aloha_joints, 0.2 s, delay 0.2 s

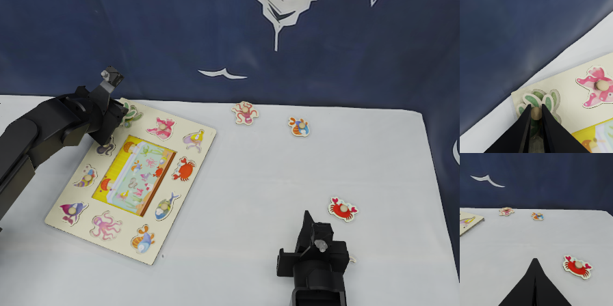R joints 20 8 24 -115 3 -25 19, 335 -141 79, 97 0 -26, 0 -100 0, 0. L joints 34 -33 -39 71 33 -19 -36, 566 212 38, 63 -36 -69, -63 -76 -17, 11. Camera 96 -21 747, 47 1 -88, 3 -100 0
[0.592, -0.574, -0.684, 1.240, 0.577, -0.323, -0.623, 0.11, 0.342, 0.141, 0.415, -2.002, 0.045, -0.435, 0.326, 0.00]

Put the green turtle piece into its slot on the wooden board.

[0.590, -0.571, -0.685, 1.237, 0.578, -0.324, -0.625, 0.00, 0.342, 0.141, 0.415, -2.002, 0.045, -0.435, 0.326, 0.00]
